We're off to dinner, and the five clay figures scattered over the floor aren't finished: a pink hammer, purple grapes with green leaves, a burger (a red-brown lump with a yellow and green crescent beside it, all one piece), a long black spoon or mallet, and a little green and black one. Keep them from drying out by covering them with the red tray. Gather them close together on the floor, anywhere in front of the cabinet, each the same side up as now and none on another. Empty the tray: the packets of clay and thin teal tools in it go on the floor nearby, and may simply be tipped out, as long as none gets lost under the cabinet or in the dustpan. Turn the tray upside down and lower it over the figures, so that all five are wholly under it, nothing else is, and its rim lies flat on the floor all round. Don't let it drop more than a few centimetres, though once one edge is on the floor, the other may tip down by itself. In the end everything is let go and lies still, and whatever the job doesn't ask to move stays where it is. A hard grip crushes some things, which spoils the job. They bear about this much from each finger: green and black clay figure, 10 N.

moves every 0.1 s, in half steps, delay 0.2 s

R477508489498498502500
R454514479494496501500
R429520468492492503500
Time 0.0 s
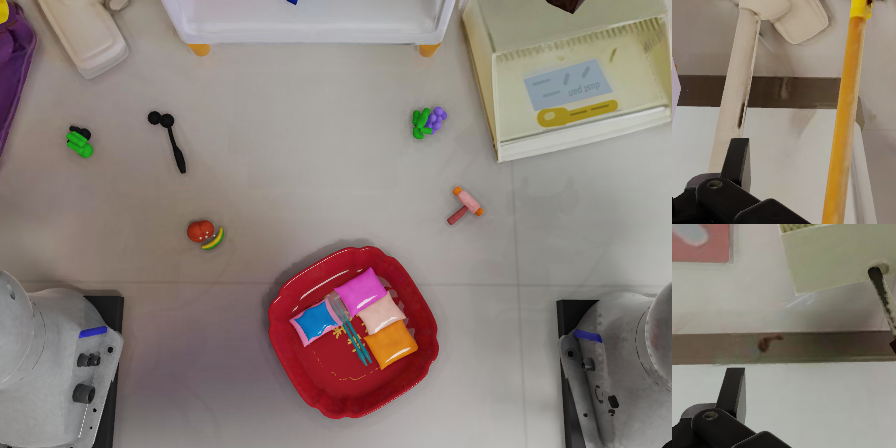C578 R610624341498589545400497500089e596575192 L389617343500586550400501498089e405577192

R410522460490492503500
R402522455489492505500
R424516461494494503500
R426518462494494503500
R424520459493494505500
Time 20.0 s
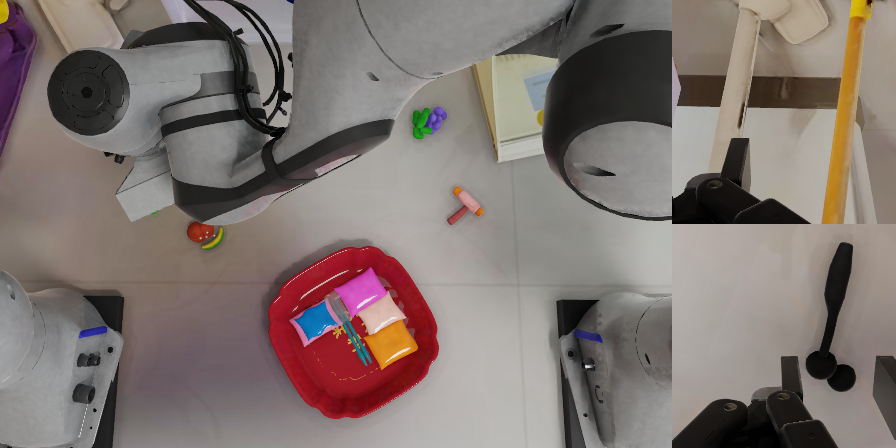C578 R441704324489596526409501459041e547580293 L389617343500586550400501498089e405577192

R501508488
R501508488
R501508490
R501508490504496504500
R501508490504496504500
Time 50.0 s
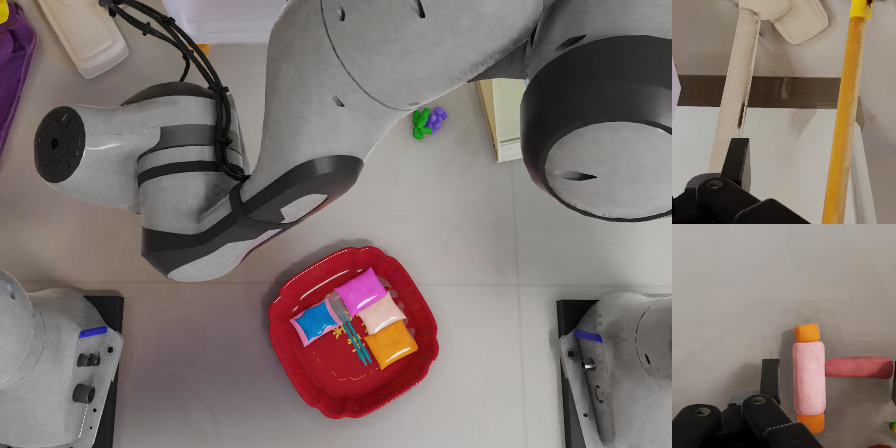C578 R463715302527596508524501403060e544583293 L389617343500586551400501498089e405577192

R613418531
R625438530500500496500
R601460513
R597472511498500500500
R595476510498500502500
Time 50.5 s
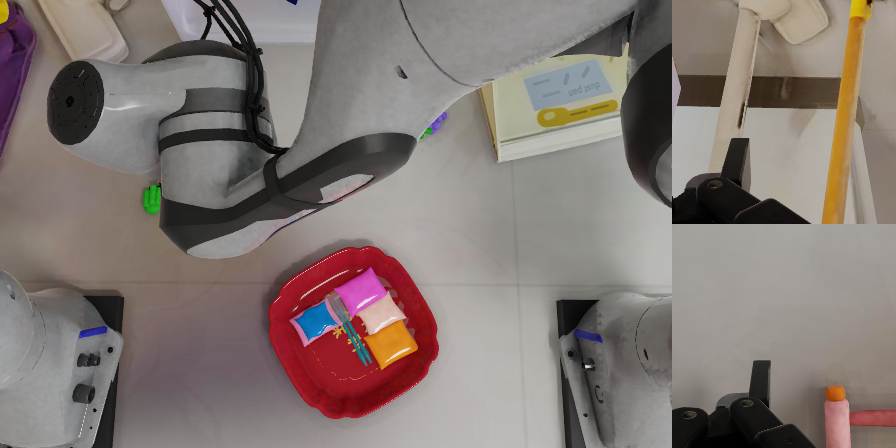C578 R473702310528595511522505403067e553572290 L389617343500586551400501498089e405577192

R605476518500500502500
R585476511
R591480514
R593484516500500502500
R604490522
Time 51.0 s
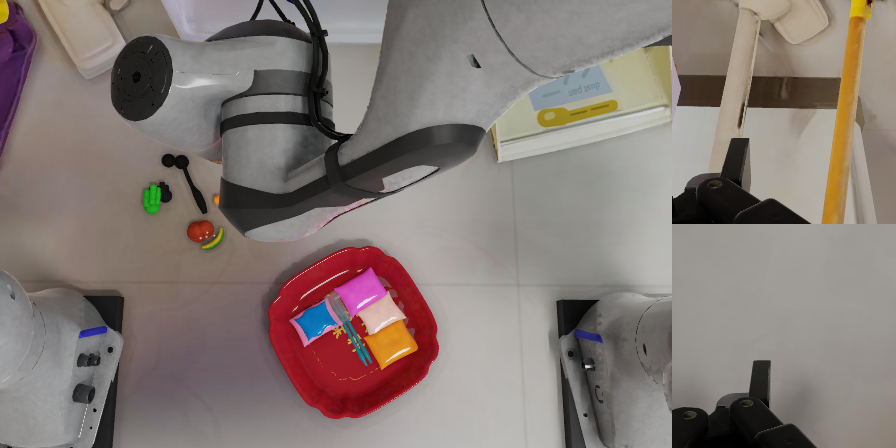C578 R487700315528595513521507403067e562565287 L389617343500586551400501498089e405577192

R587490516
R589494518500500502500
R590500520502500502500
R600504525
R582502519
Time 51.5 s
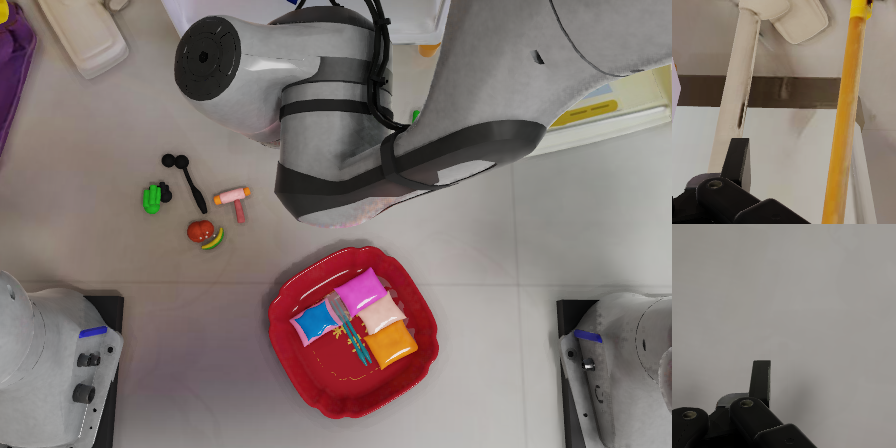C578 R500700320528595514520508402067e568560284 L389617343500586551400501498089e405577192

R582504523504500502500
R576506522
R574506522
R570506520
R561504517504498500500
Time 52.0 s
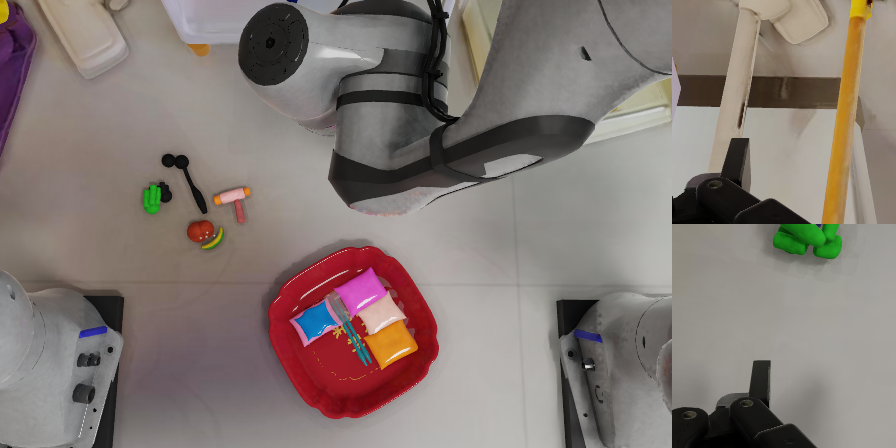C578 R512703325527595514518509402067e572558282 L389617343500586551400501498089e405577192

R547500511
R539498508
R536496506
R536496506
R535496508
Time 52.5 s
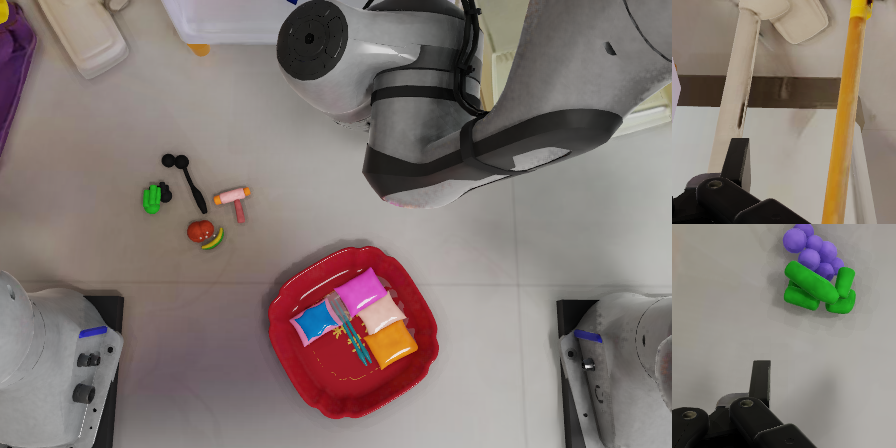C578 R519705328527595515518510402067e574557281 L389617343500586551400501498089e405577192

R535498508
R535498508
R532496505
R528494503
R522492500
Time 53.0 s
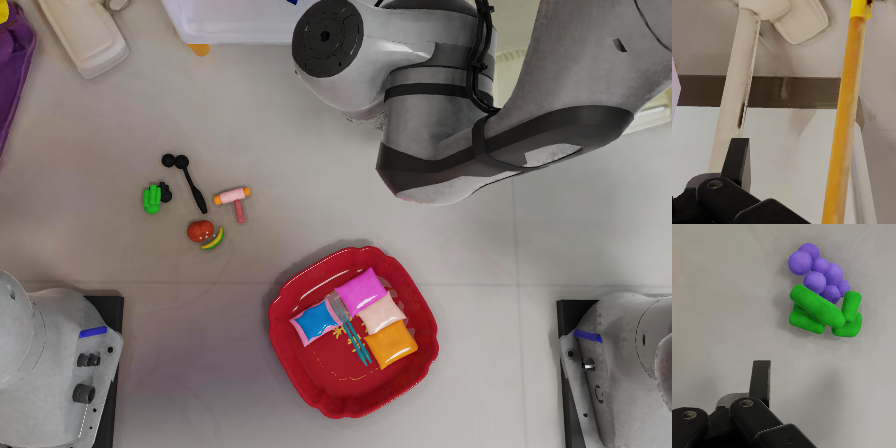C578 R523706329527595515518511402067e575557282 L389617343500586551400501498089e405577192

R518492500
R518492500
R518492500
R516492500
R512494499
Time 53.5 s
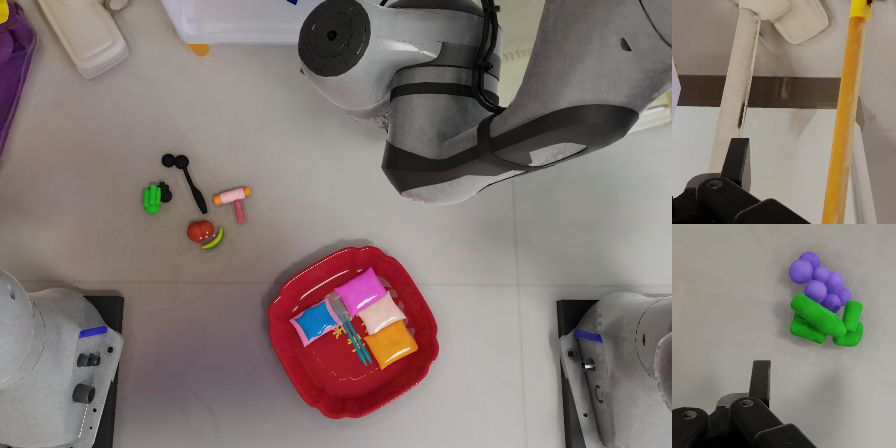C578 R524706330527595515518511402067e575557281 L389617343500586551400501498089e405577192

R506496499
hold
hold
R496502500
R496502500
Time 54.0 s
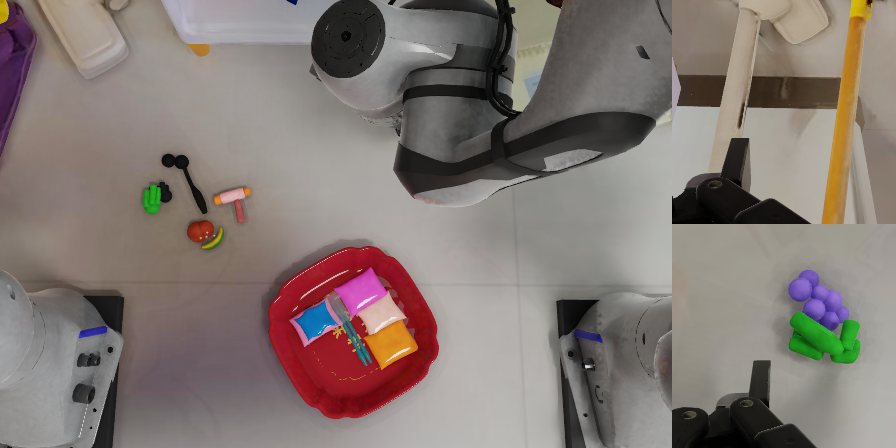C578 R526705330527595516519511402067e577556279 L389617343500586551400501498089e405577192

R496502500
R496502500
R496502500
R496502500
R496502500
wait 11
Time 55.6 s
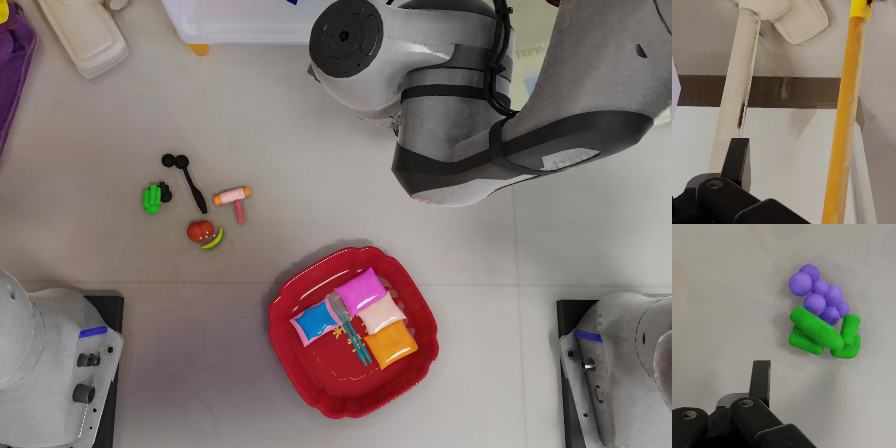C578 R525706330527595516519511402067e576556280 L389617343500586551400501498089e405577192

R511512493502508500500
R522524486502514500500
R527538495502512500500
R531548507502508500500
R530552519
R525554525
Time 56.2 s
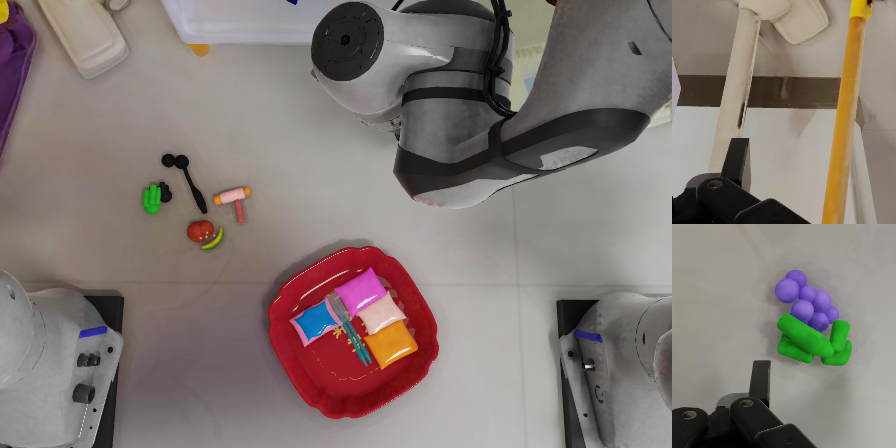C578 R527708329528595515515511402067e576557282 L389617343500586551400501498089e405577192

R516540520
R504524515
R497512510
R495504508
R497502508
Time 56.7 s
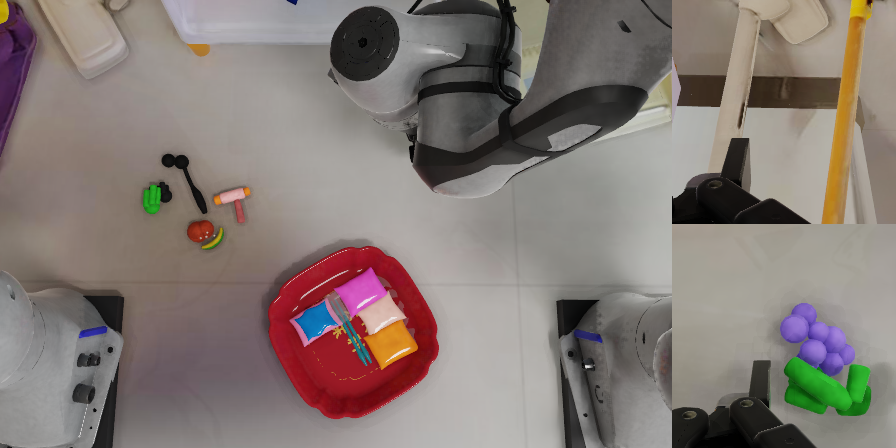C578 R531715331528595513513510401067e575560288 L389617343500586551400501498089e405577192

R499502506
R500502504504500502460
R502502500502500500460
R502502498502500500460
R500500496500500500460
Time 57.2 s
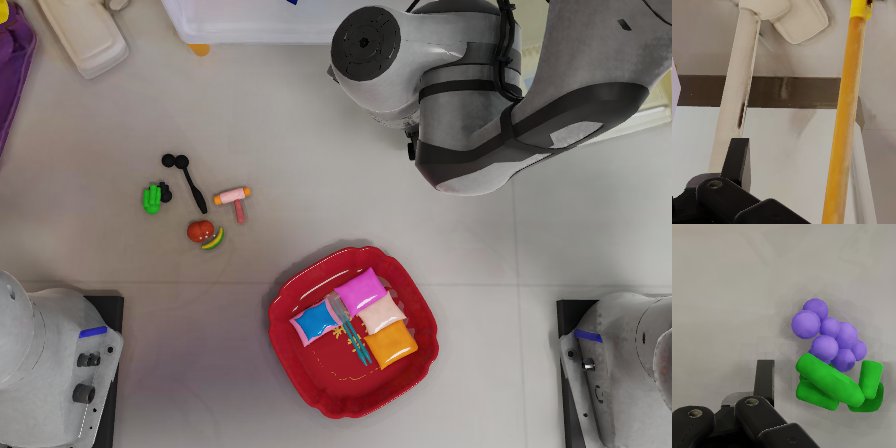C578 R531715332527595515513512402059e575560288 L389617343500586551400501498089e405577192

R500500496500500500460
R502500496500500500460
R502500496500500500460
R502500496500500500460
hold
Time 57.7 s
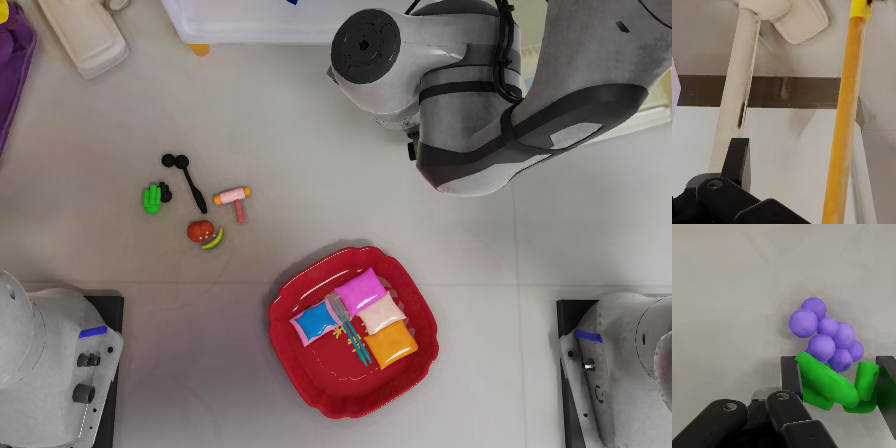C578 R531716332527595515513512402042e575560288 L389617343500586551400501498089e405577192

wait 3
R495480487
R486462476
R460438457
R434416444500496500490
R419422447500492496490
R416436455501490494490
R417456465501490494490
